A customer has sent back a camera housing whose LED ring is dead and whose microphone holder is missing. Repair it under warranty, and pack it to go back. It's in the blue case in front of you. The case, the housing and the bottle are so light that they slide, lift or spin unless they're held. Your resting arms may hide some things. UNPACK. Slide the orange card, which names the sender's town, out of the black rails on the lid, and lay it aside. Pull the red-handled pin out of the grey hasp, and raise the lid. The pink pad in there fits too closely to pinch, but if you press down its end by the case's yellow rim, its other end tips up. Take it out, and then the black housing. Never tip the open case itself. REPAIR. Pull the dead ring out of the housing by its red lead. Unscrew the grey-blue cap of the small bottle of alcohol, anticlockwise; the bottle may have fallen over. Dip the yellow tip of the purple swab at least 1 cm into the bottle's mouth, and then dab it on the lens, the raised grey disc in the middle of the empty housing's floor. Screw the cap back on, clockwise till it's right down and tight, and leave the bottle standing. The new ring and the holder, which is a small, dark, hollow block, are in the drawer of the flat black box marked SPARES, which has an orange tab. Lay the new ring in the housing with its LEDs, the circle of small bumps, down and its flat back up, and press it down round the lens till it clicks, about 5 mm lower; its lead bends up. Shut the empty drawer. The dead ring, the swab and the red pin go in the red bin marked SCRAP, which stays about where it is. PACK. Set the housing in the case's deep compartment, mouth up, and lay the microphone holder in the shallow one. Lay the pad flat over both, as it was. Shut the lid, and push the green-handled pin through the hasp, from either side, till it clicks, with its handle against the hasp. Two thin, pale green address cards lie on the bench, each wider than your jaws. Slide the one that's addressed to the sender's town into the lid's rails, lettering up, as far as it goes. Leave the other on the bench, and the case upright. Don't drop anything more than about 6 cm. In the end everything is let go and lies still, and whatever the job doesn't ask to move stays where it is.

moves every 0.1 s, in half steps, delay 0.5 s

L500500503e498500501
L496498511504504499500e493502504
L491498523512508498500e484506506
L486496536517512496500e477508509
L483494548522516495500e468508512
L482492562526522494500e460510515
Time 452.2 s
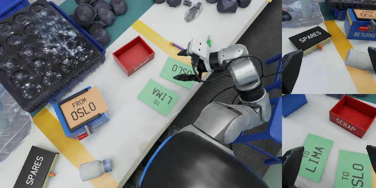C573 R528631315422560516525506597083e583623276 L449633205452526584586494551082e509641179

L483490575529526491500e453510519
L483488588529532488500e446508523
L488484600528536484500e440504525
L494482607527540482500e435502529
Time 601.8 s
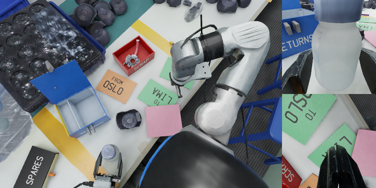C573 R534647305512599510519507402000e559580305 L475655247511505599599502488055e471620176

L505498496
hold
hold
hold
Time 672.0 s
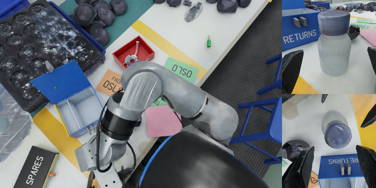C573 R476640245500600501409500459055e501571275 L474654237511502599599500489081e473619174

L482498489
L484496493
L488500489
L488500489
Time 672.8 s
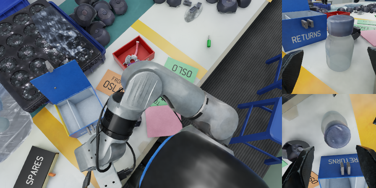C573 R476640245500600501408500460055e501571276 L471652233511502599599500489081e474617172

L487500488e511494488
L484498490
L484496493
L489500491
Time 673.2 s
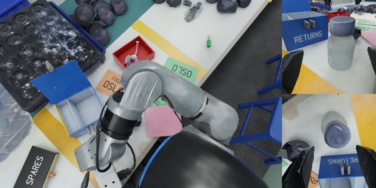C573 R476640245500600501408500460055e501571276 L470652232511502599599499489081e474616172

L491502492
L495504494
L496504495
L496504495
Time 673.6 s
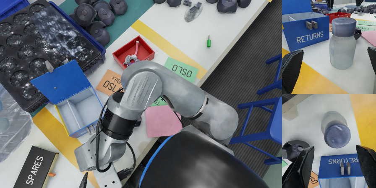C573 R476640245500600501408500460055e501571276 L468651230511501599599500489081e475616171

L496504495
L496504495
L497504497
L499504498
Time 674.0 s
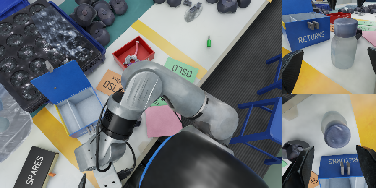C573 R476640245500600501408500460055e501571276 L468650230511502599599500489081e475615170

hold
hold
hold
hold
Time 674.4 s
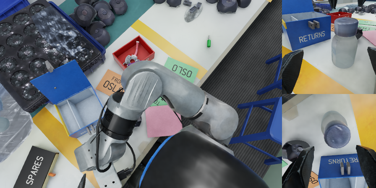C573 R476640245500600501408500460055e501570276 L468651230510502599599500490081e475615170

R495500512503504503500e502500506
R482502547506516508500e507502520
R469506600515532511500e512504542
R467512659524550513500e522510563
R479518707533562514500e531516576
R510524741540570510500e543522582
R552528755545574504500e553526581
R596528752549574495500e562528576
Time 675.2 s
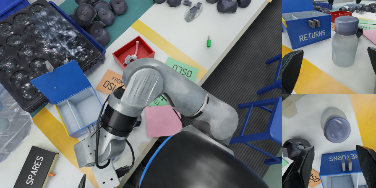C573 R474639252497600503405498469055e503571280 L467651229510503599599500490081e475615170

R632526729548570488500e566528565
R652520694545562482500e565526552
R651514653540552482500e559524539
R629508608533538483500e546518526
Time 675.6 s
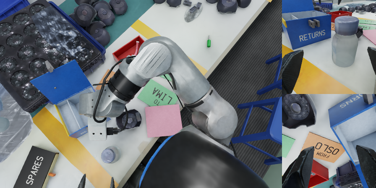C573 R473643292497597524401494512055e510574294 L467651229510503599599500490081e475615170

R587502565522522486500e529512515
R542500530512508490500e511506507
R513500512506500495500
R504502505
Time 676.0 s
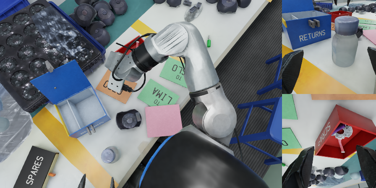C573 R498647328519587545414493551055e522578305 L467651229510503599599500490081e475615170

R503502503
hold
hold
hold
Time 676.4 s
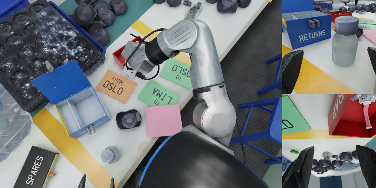C573 R508647336528582549420492559055e527580307 L467651229510503599599500490081e475615170

hold
hold
hold
hold
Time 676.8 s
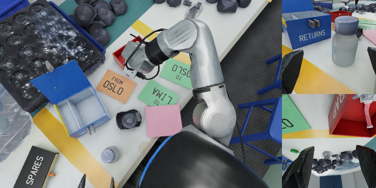C573 R509647337528582550420492559055e527580307 L467651229510503599599500490081e475615170

L496498501500496500500e500498500
L485498504500490497500e500498500
L471496512500482494500e500498500
L453496516501474492500e500498500
L436496520502464487500e500498500
L422496519501454483500e500498500
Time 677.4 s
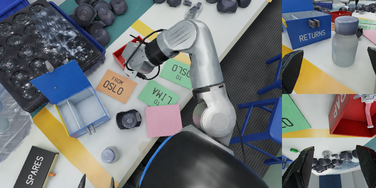C573 R509647337529581551419492559055e526580307 L467651229510503599600500490081e475615170

L413498519502448480500e500498500
L411500515499446477500e502498499
L406504509498442476500e500498500
L410508505495442473500e500498500
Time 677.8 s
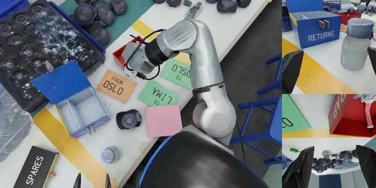C573 R509647337529581551419492559055e526580307 L460651232496503600600496504081e475615170

L416510500494442471500e500498500
L429512497493444470500e500498500
L442516494488448468500e500498500
L457518492486452468500e500498500
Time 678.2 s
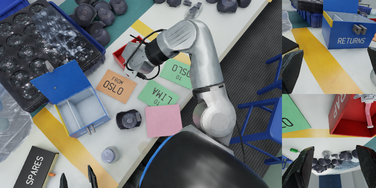C573 R509647337529581551419492558055e526580307 L445652234465507593592484536081e475615170

L472516492483456470500e500498500
L488512492481462472500e498496501
L501508492478468474500e500496500
L511504491475474477500e500496500
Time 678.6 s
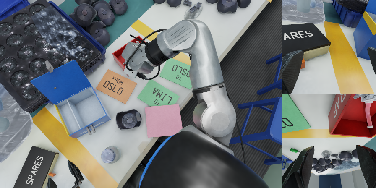C573 R509647337529581551419492558055e526580307 L432655233437521574569473567081e475614170

L515498490474480482500e500496500
L519492489474484485500e500496500
L522488486475488489500e502496499
L524482488475492492500e502498499
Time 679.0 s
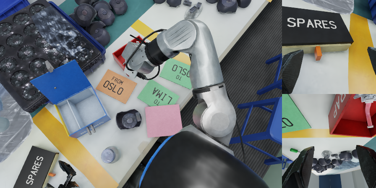C573 R509647337529581551419492558055e526580307 L429659230426543552544473585081e475614170

L522478489477494498500e500498500
L518478490480496501500e500498500
L515480493484498500500e500498500
L509480495488500502500e500498500
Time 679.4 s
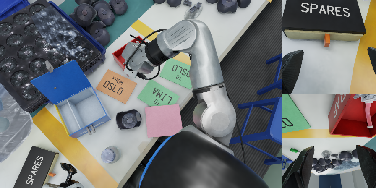C573 R509647337529581551419492558055e526580307 L431660228426557536532483593081e475613170

L506484500494502502500e500498500
L503488503e500500500
L500490506
L500490506
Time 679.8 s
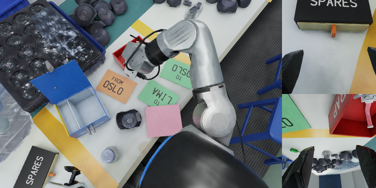C573 R509647337529581551419492558055e526580307 L435658224427564524528496596081e475613170

L500492506
L500490506
L498492504
L500496503
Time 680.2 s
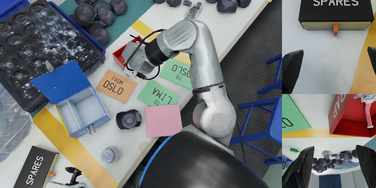C573 R509647337529581551419492558055e526580307 L436657224427565521528501596081e475613170

hold
hold
L491506505500500500492
L482514507500500500492
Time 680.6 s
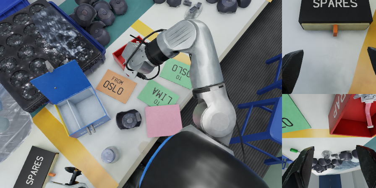C573 R509647337529581551419492558055e526580307 L436656224427565522528500596081e475613170

L475522505500500500484
L474526504499500498484
L473524505498500501484
L480518504498500501484
L481518503498500501484
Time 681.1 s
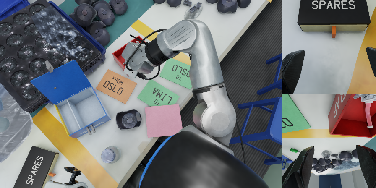C573 R509647337529581551419492558055e526580307 L435656225427564522528500596076e475613170

L478518505498500501484
L472520508498500501487
L471522506498500501493
L473522505
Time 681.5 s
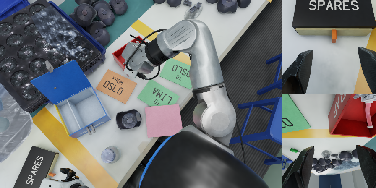C573 R509647337529581551419492558055e526580307 L431660226427565522528499596053e474617172

L473522505
L480514504
L484508503
L488506502
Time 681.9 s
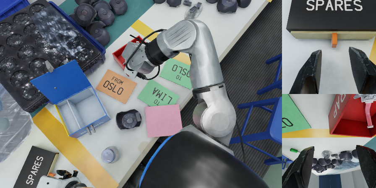C573 R509647337529581551419492558055e526580307 L427664227427565522528499596031e473620174

L491502502500500503492
L494500502500500503492
L495496504500500503484
L495496504501500502485
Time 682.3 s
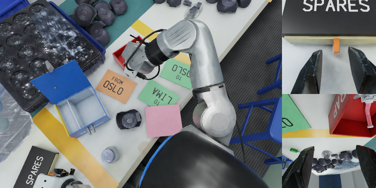C573 R509647337529581551419492558055e526580307 L424667228427565521528499596031e472622176

L495496504501502502489
L496498501501500502492
L494498500498500501493
L494498500498500501495
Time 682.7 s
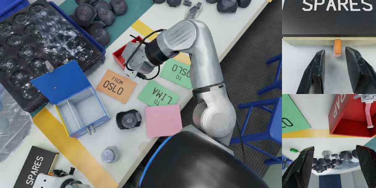C573 R509647337529581551419492558055e526580307 L424668228427565521528500596020e472622176

L497498500500500500495
L510498497
L520498493
L532498491
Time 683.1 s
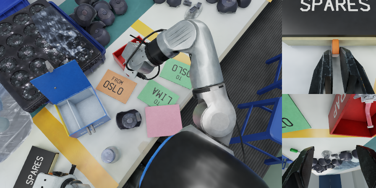C573 R509647337529581551419492558055e526580307 L424667228427565522529499596008e472623176

L533498490
L533498490
L533498490
L535498491
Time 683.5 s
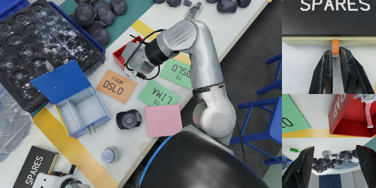C573 R509647337529581551419492558055e526580307 L425667228427565522529500596008e473622176

L523498493
L523498493
L529498491
L535498491
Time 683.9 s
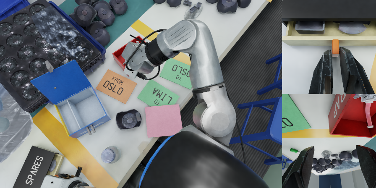C573 R509647337529581551419492558055e526580307 L431667226427565522529500596008e475622174

L536498490
L536498490
L536498490
L530498493
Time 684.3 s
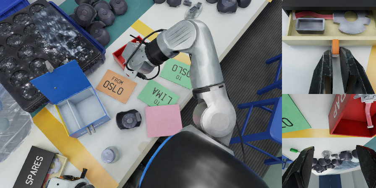C573 R509647337529581551419492558055e526580307 L434667225427565522529500596008e477621172

L522498495
L517498496
L512498498500500500526
L508498501500500500526
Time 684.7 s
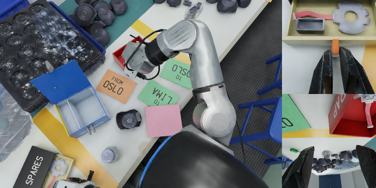C573 R509647337529581551419492558055e526580307 L440667224427565522529500596008e479621170

L510502502500502497518
L511504501
L511504501
L511504501
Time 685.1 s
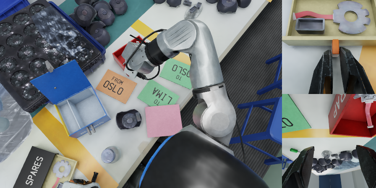C573 R509647337529581551419492558055e526580307 L443667222427564521528500596011e481621169

L508502501
L506492500
L504478499
L503470500
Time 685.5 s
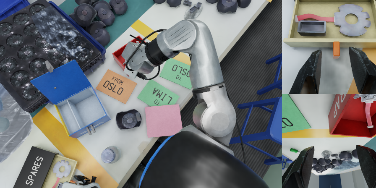C573 R509647337529581551419492558055e526580307 L442667222426564521528500596033e481621169

L502468499
L503468500
L502468499
L503468500
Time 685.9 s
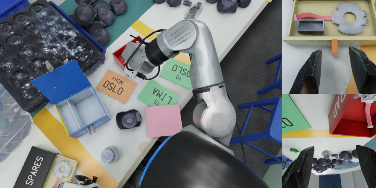C573 R509647337529581551419492558055e526580307 L443665223427564522529500596033e480619168

L502470499
L502482499
L499492498
hold
